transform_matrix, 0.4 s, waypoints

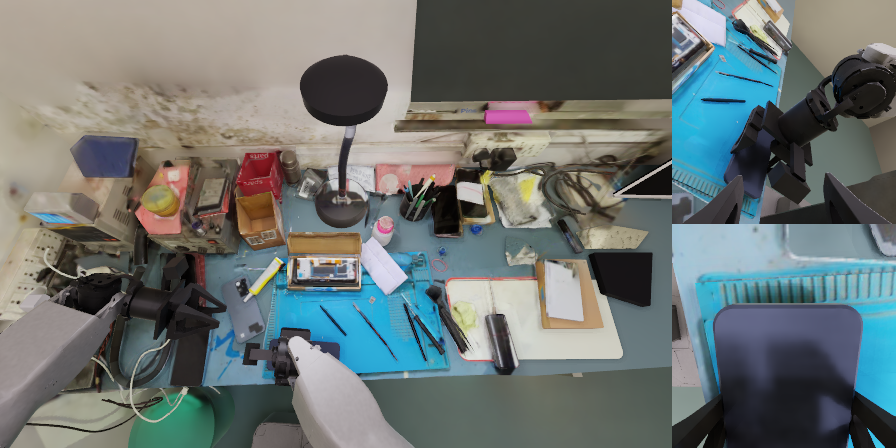R 437 56 31, -1 17 -99, 100 0 -1, 70. L 503 192 200, -8 -95 -29, -69 -15 71, 49. Base. Head 0 63. Camera 456 -53 760, 43 3 -90, 6 -100 0
right matrix: -0.003 1.000 -0.009 0.437 0.985 0.004 0.170 0.056 0.170 -0.008 -0.985 0.031; gripper: 0.070
left matrix: 0.719 -0.690 -0.084 0.503 -0.258 -0.153 -0.954 0.192 0.645 0.708 -0.288 0.200; gripper: 0.049
base: 0.000 0.000 0.000
head: 0.000 1.093

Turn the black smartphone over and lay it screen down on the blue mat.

right matrix: 0.000 1.000 0.018 0.451 0.986 -0.003 0.166 0.052 0.166 0.018 -0.986 0.028; gripper: 0.058
left matrix: 0.716 -0.694 -0.080 0.502 -0.255 -0.153 -0.955 0.192 0.650 0.704 -0.287 0.200; gripper: 0.050
head: 0.000 1.096
